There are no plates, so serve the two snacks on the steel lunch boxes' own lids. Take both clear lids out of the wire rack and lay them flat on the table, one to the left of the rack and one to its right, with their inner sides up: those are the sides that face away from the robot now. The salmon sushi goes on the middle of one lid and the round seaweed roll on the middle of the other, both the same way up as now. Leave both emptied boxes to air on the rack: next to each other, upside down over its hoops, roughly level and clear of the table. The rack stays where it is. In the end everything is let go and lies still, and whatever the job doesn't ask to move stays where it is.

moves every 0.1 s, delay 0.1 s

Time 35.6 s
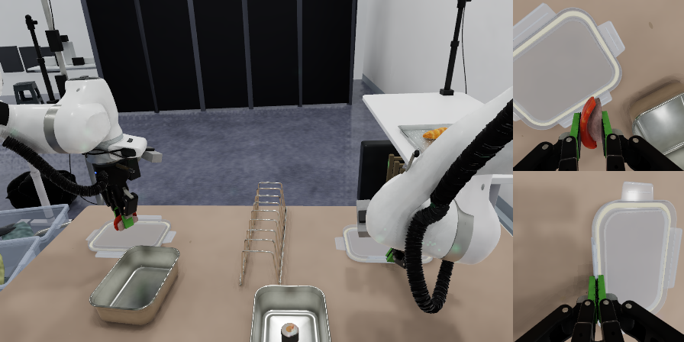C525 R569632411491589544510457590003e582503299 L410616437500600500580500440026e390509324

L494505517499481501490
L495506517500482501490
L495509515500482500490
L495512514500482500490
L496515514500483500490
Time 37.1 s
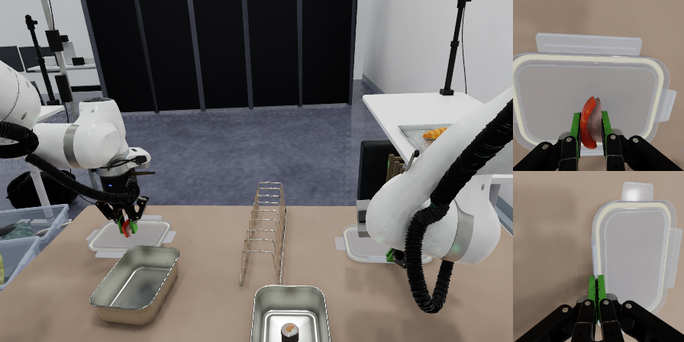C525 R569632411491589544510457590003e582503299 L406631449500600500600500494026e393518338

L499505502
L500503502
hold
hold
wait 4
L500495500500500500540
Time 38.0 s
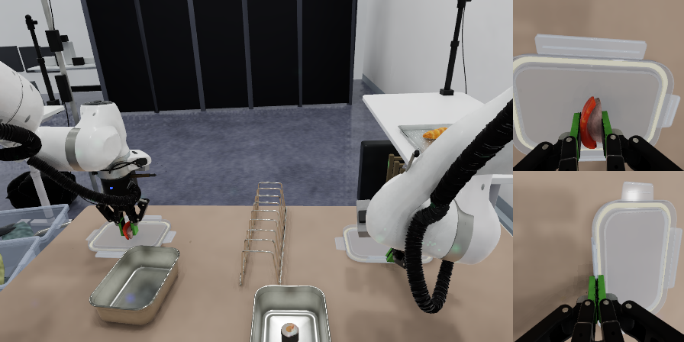C525 R569632411491589544510457590003e582503299 L405632450500600500600500495026e394519339

L500489500501501500540
L499478500502504498540
L498472498502507497540
L497477497504510495540
L498486498506513494531
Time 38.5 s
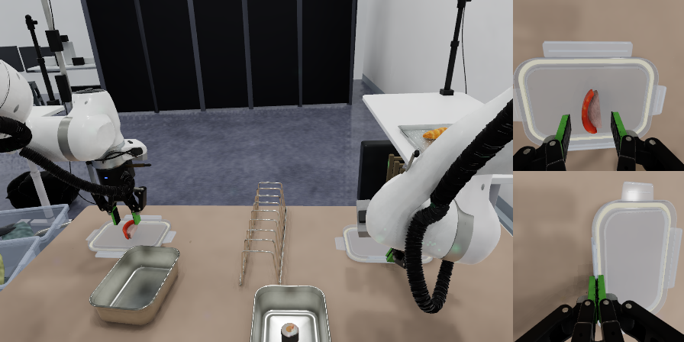C525 R569632411491589544510457590003e582503299 L405625451502600502599498490052e392516336

L498494498507514492522
L497496498507515492513
L497496499507516492500
L498497499507516492500
L498496499507516491500
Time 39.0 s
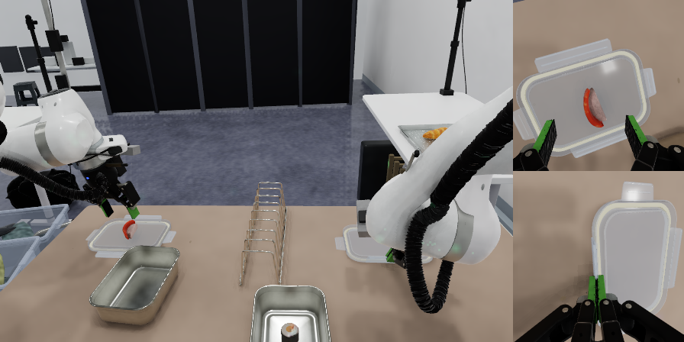C525 R569632411491589544510457590003e582503299 L403621451518598512591488460084e387512331

L498496499507516491500
L499496499507516492500
L499496499507516492500
L499497499507516492500
L498499499508516492500
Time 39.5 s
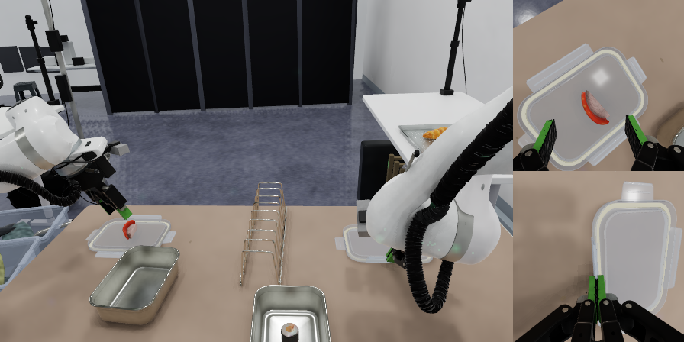C525 R569632411491589544510457590003e582503299 L402620451536592516573482434084e382512331

L499501500507516492500
L500501500507516491500
L499500501507516491500
L499501501507516492500
L500501501507516492500
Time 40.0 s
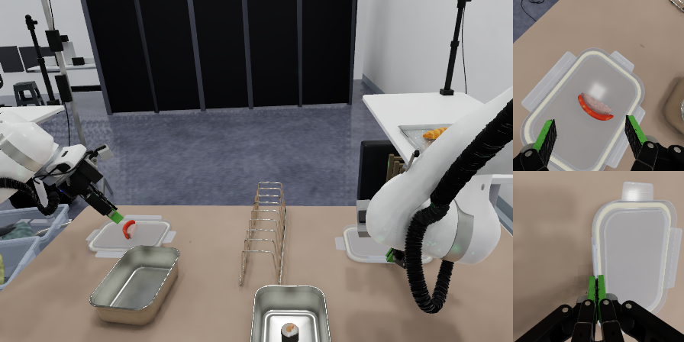C525 R569632411491589544510457590003e582503299 L401621451554583514548483414084e376514334

L499501501507516492500
L498500500508516491500
L498500500507516492500
L499500501507516492500
L499501501507516492500
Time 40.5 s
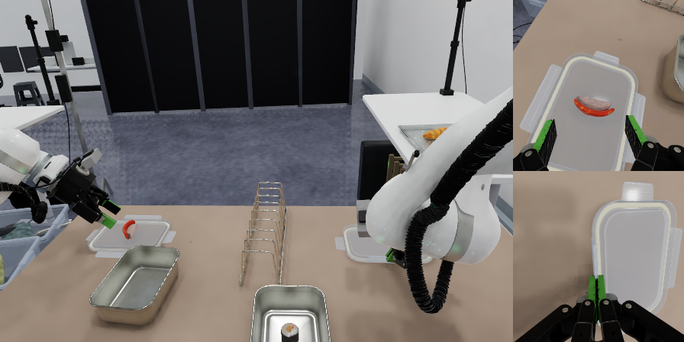C525 R569632411491589544510457590003e582503299 L400623451568573506519491402084e370520341

L498501500507516492500
L497500500507516492500
L498498500504510496500
L499498500501503499500
L502496498
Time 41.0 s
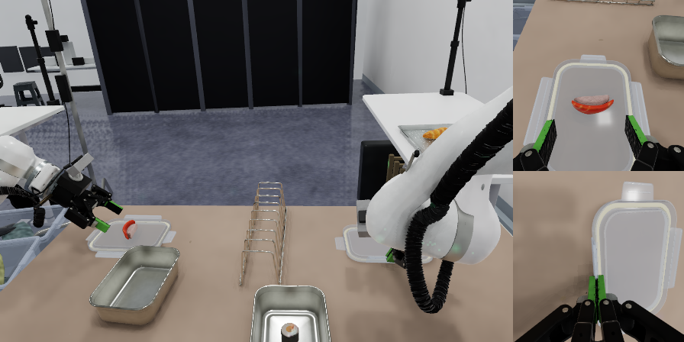C525 R569632411491589544510457590003e582503299 L399624452577564496495500400084e364528348

L501497498
L500498499
L500498499
L500498499
hold
hold
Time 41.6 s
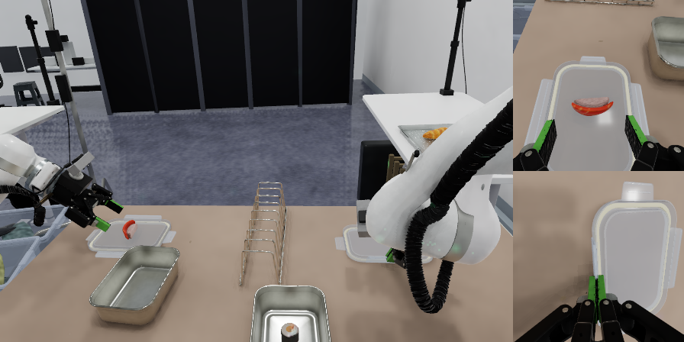C525 R569632411491589544510457590003e582503299 L399623451576564497495500400084e364528347

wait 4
L508506499
L514512499
L516514500
L509508502
L505505501
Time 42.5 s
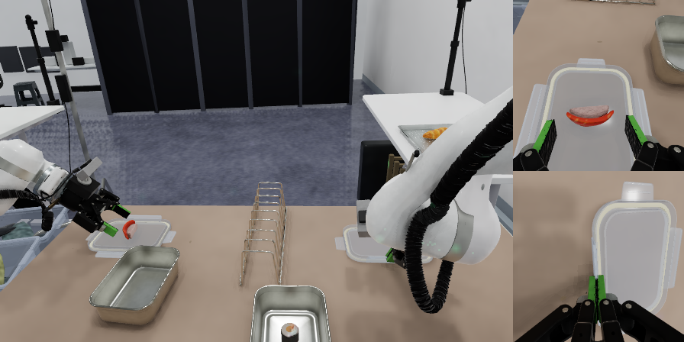C525 R569632411491589544510457590003e582503299 L404627450576565496495499400084e366528348

L506506501
L508507501
L507506502
L505505502
L505506501
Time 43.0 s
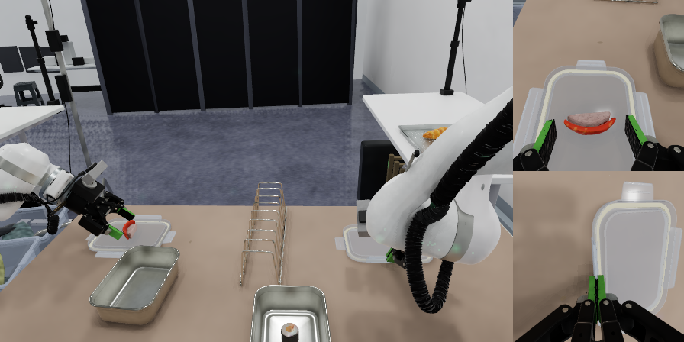C525 R569632411491589544510457590003e582503299 L406629450576565496495500400084e366528348

L506507501
L505504502
L502502502
L500501502
hold
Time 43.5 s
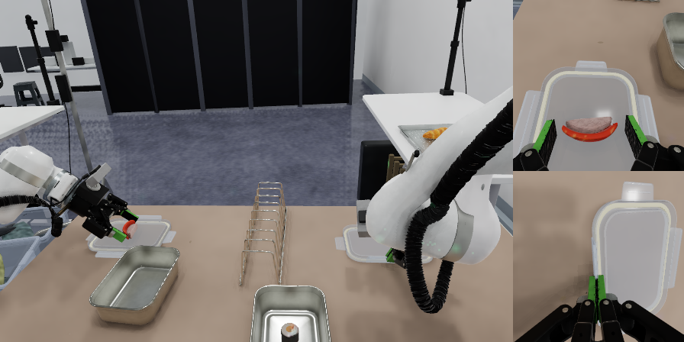C525 R569632411491589544510457590003e582503299 L409631450576564496495500400084e367529349

hold
hold
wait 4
L500500500500500500460
L500499500500500500460
L500499500500500500460
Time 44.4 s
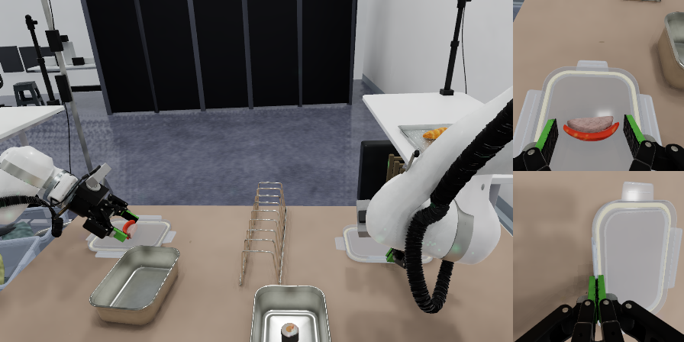C525 R569632411491589544510457590003e582503299 L408631450576564496495500400076e367529349

L500499500500500500460
L500499499500500500460
L500499499500500500460
L500496499500500506460
L499492500500500511490
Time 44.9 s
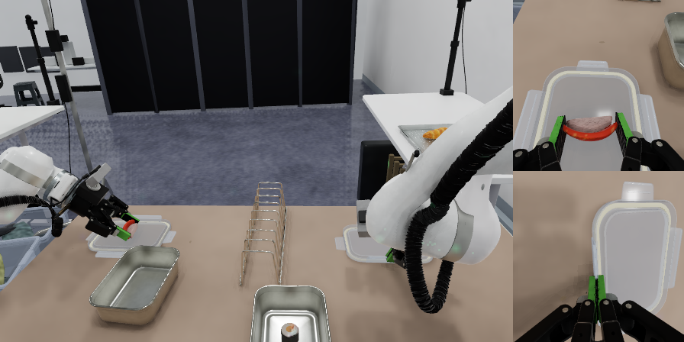C525 R569632411491589544510457590003e582503299 L408631451576565496495500400062e368528348

L500492500500500517490
L499497499500500518490
L497502499500500519490
L497502499501500519490
L496501499501499520490
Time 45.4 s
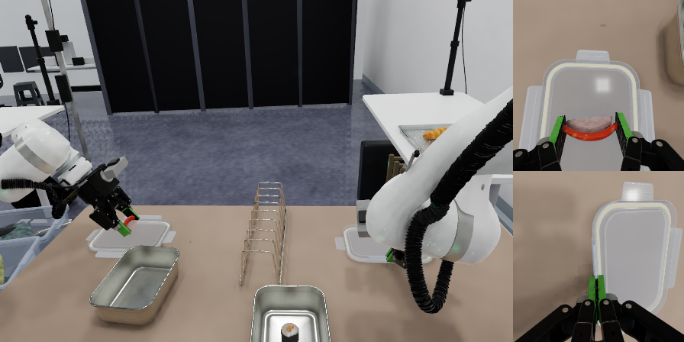C525 R569632411491589544510457590003e582503299 L408629451553585497495500400062e376522344

L497502499500499520490
L496501500500500520490
L496501501500500520490
L495501500501500520490
L496501500501500521490
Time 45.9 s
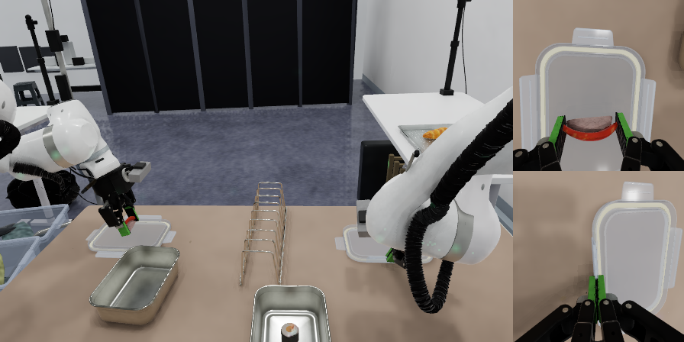C525 R569632411491589544510457590003e582503299 L406630451520598499495500400062e385519341

L496501500501499520490
L496500501501499520490
L496500502501500520490
L496500502500500521490
L497500502500499520490
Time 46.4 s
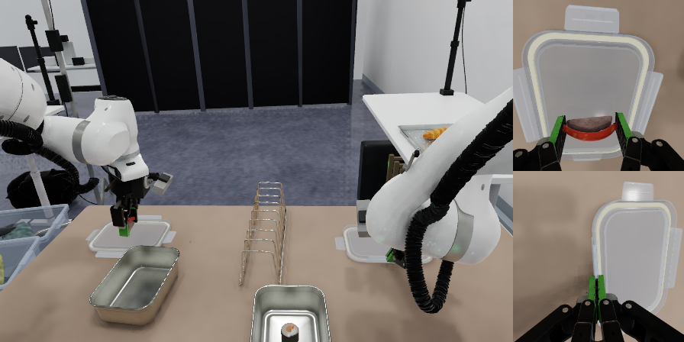C525 R569632411491589544510457590003e582503299 L405630451484599501495500400062e394520340

L496499502501499520490
L496501502501500519490
L497502502501500519490
L498505503501500514490
L498506502501500511490
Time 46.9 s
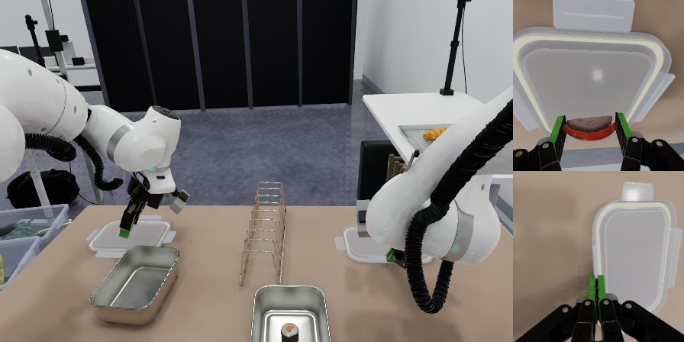C525 R569632411491589544510457590003e582503299 L404630451451587502495500400062e404525342

L496506501500500509490
L498503502500500506490
L501501502
L498499501
hold
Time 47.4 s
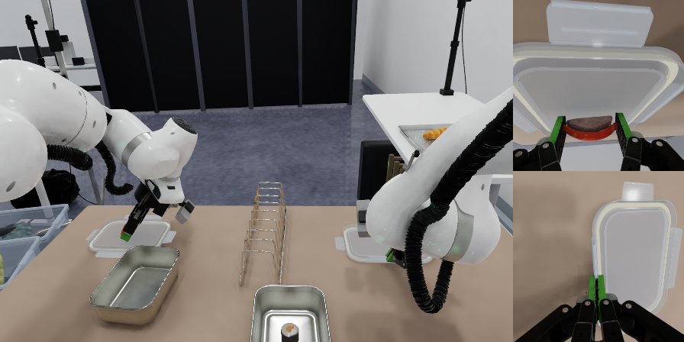C525 R569632411491589544510457590003e582503299 L403633451442582503495500400062e408528344

hold
hold
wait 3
R500501496499500500514 L500498501500500500517
R499503492499500500507 L500497501500500500517
R498499488499501500506 L500488500500500500517
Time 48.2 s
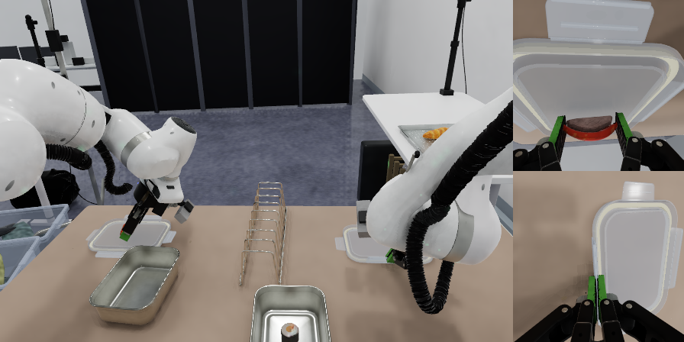C525 R568632410491590543510458590009e582502298 L403632451443582503495500400065e407528344

R497494487 L500481499500500500512
R494481483498503500500 L502475497499500499500
R491472481496505501500 L504476495499500498500
R487468482495507500500 L507482493498500496500
R483471483495508500500 L508486492498500495500
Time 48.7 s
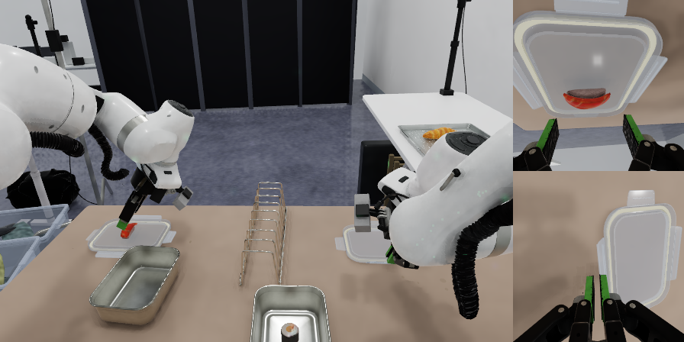C525 R565623403493591541516461591010e587500287 L404622450444583503494499400080e406524341

R481477485495508500500 L508488491498500495500
R480478485494508500500 L511490489497501494500
R479478484494509500500 L513492486497501493500
R476479483494509501500 L512494486497500492500
R486488490497505501500 L507498492498500495500
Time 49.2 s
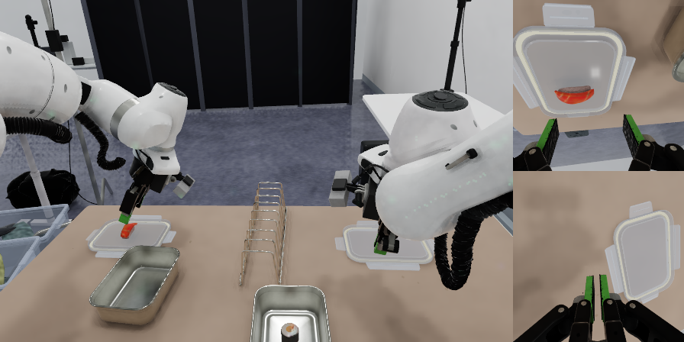C525 R555612395497594533529469591010e588499274 L409616445452588500493496400080e403520337

R485492488496505501500 L508499492498501495500
R479494483495508501500 L513499488497501493500
R470489478493509500500 L515496484497501492500
R471492478494509501500 L513497485497501492500
R474498479494509501500 L514501485496501492500
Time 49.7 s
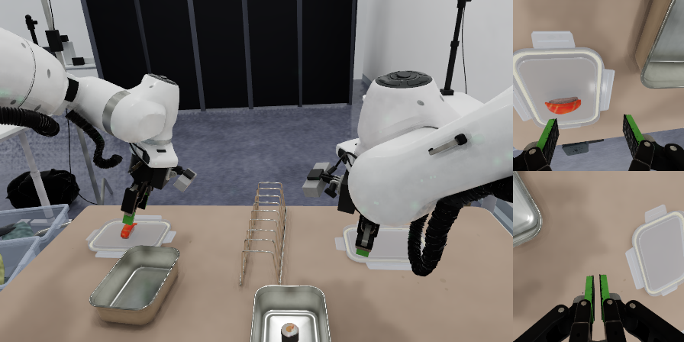C525 R543606386500597525543478588010e587500269 L415614439464593496491492401080e400516333

R471501478494508501500 L515502486497501492500
R481500486496505501500 L508500492498500495500
R481500488496505501500 L509501491498500495500
R478502483495508501500 L512503489497501493500
R467500476494508501500 L515502485497501492500
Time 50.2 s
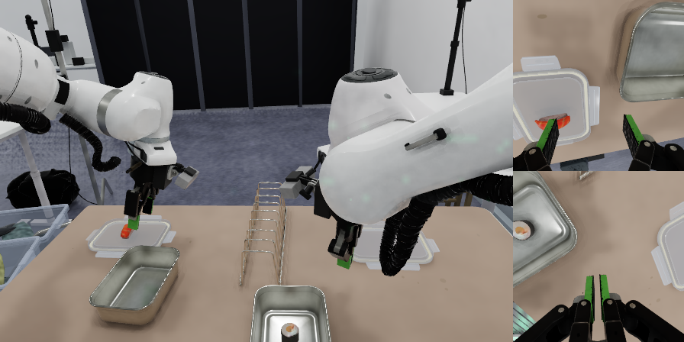C525 R532606377501599517554485583010e585500268 L421615432474596491488488401080e399513330

R479499485496505501500 L509500490499500495500
R483503488496506501500 L509501490498500494500
R476506485494508501500 L513503488497501492500
R468505481494508501500 L514503487497501492500
R479502489496505500500 L508501491498500496500
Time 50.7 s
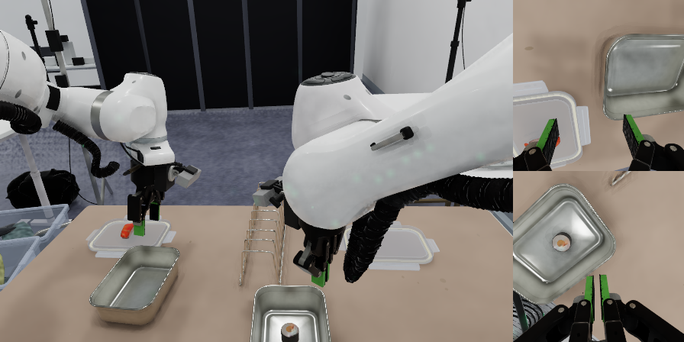C525 R519607368501600508565493576010e583500271 L427615426486598487486485402080e397511327

R486504494497504500500 L507502493499500496500
R485507494497504501500 L507501493499500495500
R482507493497504501500 L507501493498501495500
R487505495497503501500 L506501495498501497500
R489504496498502501500 L505501496
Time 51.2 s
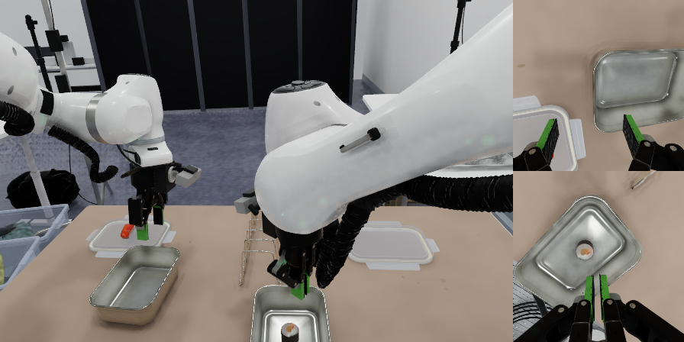C525 R511609364501600504571497571010e580500275 L430616422493599485483484403080e396510325

R491503496498502500500 L505501497499500498500
R491503496498502500500 L504501497
R492503497498502500500 L503500497499500497500
R492503498498502501500 L504500497
R491503497 L504501497
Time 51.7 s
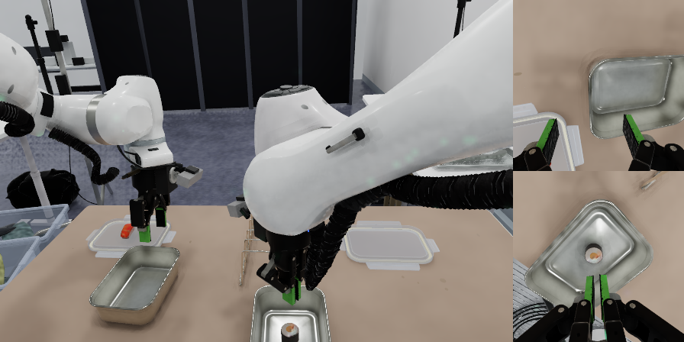C525 R507611363501600501573499568010e579500278 L432616420495598483483483403080e396510325

R494501498 L503501498
R497501498
R498501499
hold
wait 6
R501515501500501500540 L500508499500500499460
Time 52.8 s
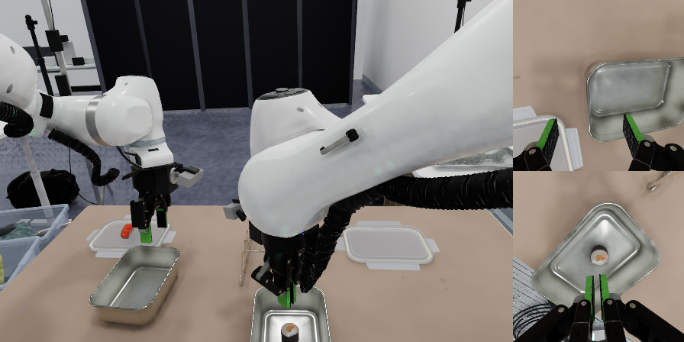C525 R506612362500600500574500568010e578500279 L433616420496598483483483403080e395510324

R502530502500501500540 L499517497500500499460
R502537503500500500539 L499521497500500500460
R502521503500500500530 L500513499500500500468
R501512502501500499521 L500507500500500500477
R502513501501500499513 L500508499500500500487
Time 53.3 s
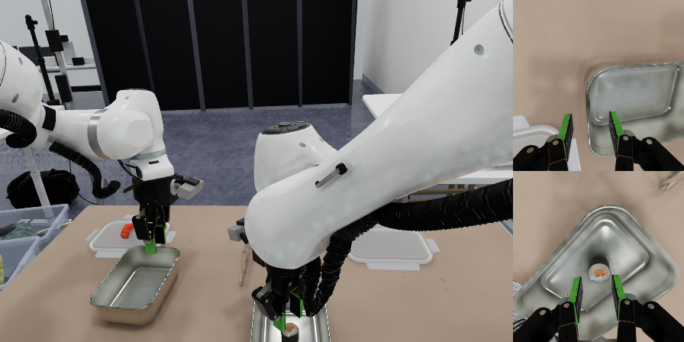C525 R506623363500600499574501567040e575500285 L433623418497598483483482403048e396510325

R502518501 L500510499
R502515502 L500509500
R502509502 L500505500
R501507501 L500505499
R501508501 L501505499
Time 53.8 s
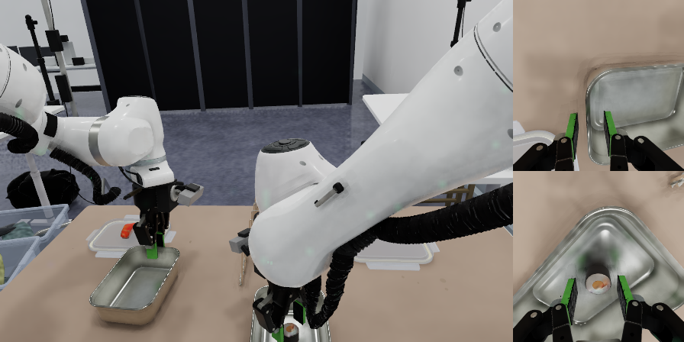C525 R506630363500600499574500567052e574501289 L432626418497598483483482403035e396511326

R501508501 L501505500
R502507501 L501504500
R502507501 L500504500
R502504501 L500503500
R502502501
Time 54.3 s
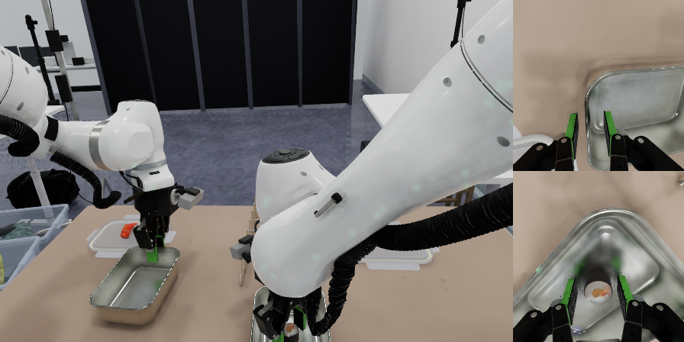C525 R506634363500600499574500567052e573502292 L432628417497598483483482403035e396511326

R502499501
R502499501
R502499501
hold
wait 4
R500500500500500500460 L500500500500500500465
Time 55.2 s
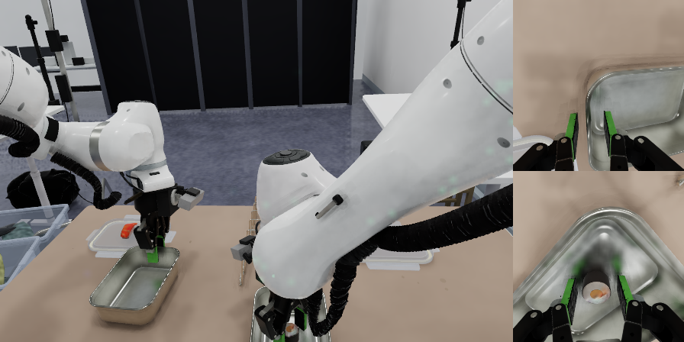C525 R507634363500600500574500567052e573502292 L432629418497598483483482403035e396511327

R500500500500500500460 L500499500500500500465
R500499500500500500460 L500499500500500500468
R500499500500500500460 L500499500500500500478
R500499500500500500468 L500499499500500500487
R499500500500500500468 L500499499500500500493
